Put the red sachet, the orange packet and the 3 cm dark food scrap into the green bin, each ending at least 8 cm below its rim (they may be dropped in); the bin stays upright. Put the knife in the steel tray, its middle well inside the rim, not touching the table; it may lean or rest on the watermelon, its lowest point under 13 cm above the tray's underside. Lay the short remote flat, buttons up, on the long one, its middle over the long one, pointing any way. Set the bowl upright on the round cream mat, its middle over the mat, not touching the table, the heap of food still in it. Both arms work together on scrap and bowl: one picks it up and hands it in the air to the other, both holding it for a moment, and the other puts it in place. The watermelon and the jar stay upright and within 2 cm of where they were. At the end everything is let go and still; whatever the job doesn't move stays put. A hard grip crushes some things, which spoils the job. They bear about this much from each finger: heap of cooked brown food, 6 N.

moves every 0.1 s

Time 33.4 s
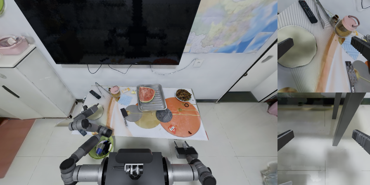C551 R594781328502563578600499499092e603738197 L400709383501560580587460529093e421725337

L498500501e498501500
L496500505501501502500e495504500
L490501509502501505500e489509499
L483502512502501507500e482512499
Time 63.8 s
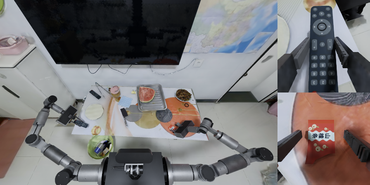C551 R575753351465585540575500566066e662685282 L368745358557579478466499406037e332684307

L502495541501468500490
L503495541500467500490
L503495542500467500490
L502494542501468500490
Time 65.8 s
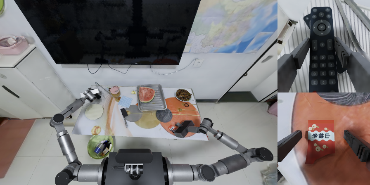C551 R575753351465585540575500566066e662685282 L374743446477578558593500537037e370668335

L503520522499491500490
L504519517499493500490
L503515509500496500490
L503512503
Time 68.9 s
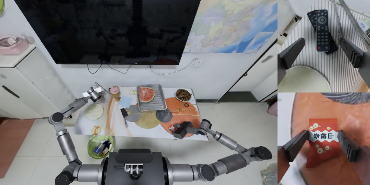C551 R574756350465584541575500566047e661686283 L383730435472579555589500546056e374657331

R497491499
R492482498500499501490
R486475498
R474474496501496503490
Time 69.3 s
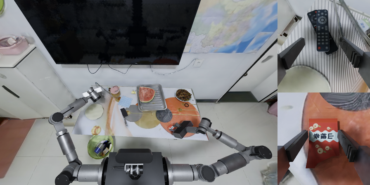C551 R570750349464584539574501567047e660684286 L383730435472579555589500546056e374657331

R463475494502493504490
R451481491503491506490
R443487488503488508490
R440490487503487509490
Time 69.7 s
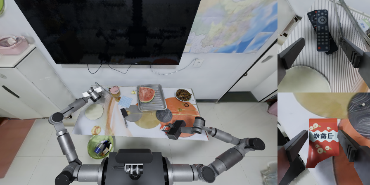C551 R549742345450579536563505577047e655681298 L383730435472579555589500546056e374657331

R440491488503487509490
R440492487503487508490
R439492486503487508490
R438491486504487509490
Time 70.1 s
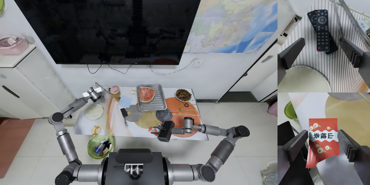C551 R523739340435570529547507588047e644682314 L383730435472579555589500546056e374657331

R438491486503487509490e464500537
R438491485503486508490e461502535
R439492485503486508490
R439491485503487509490
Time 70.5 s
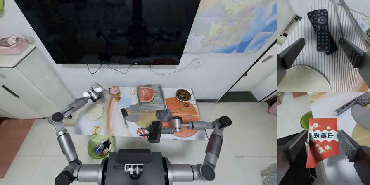C551 R500736335424562519530508595047e630684327 L383730435472579555589500546056e374657331

R440491486503488509490
R438494486502488508490
R439497486502489507490
R439501487502491506490
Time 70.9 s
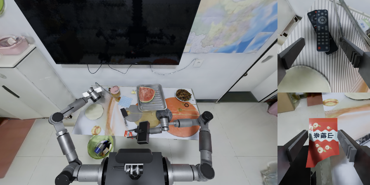C551 R475734330415552508513506599047e611691338 L383730435472579555589500546056e374657331

R438504489501493505490e443512514
R438506489501494504490e442511509
R439507489501494503490
R440507489501494503490
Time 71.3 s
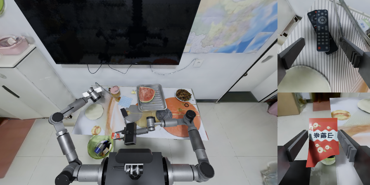C551 R446736327411546501502503600047e584698342 L383730435472579555589500546056e374657331

R439508488501495504490
R439508488500495504490
R439508489500494504490
R438507488500495504490
